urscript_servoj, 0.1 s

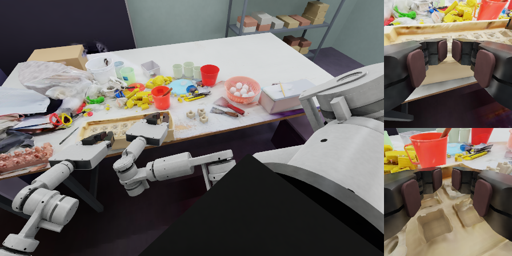R joints 133 -107 23 36 -30 -96 -67, 705 -406 78, 58 -73 -37, -80 -60 -7, 27. L joints -115 -98 146 -74 2 35 -23, 750 -121 103, 63 -62 -47, -70 -72 1, 22. Torso joints 328. Base. Head -42 48. Camera 45 -42 785, 50 -45 -74, -67 -74 -1
servoj([2.3295, -1.8746, 0.4015, 0.6259, -0.5252, -1.6699, -1.1731]) # right
rq_move(186) # right
servoj([-1.9988, -1.7121, 2.5520, -1.2977, 0.0396, 0.6067, -0.4055]) # left
rq_move(200) # left
set_torso([0.328])
set_base([0.000, 0.000, 0.0000])
set_head([-0.7361, 0.8361])

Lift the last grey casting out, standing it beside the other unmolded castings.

servoj([2.3477, -1.8958, 0.4013, 0.5837, -0.5063, -1.6711, -1.2037]) # right
rq_move(201) # left
set_base([0.000, 0.000, 0.0001])
